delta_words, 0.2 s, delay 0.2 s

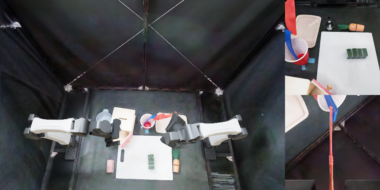R 192 945 350, -26 64 72, -76 -60 26, 6. L -123 997 229, 75 67 -1, -1 -1 -100, 74. Camera 1246, 1 90 44, 100 -1 0

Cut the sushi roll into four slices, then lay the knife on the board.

R right 3 down 10 near 16 tipnear 7 cw 3 tipleft 5 close 6 L right 0
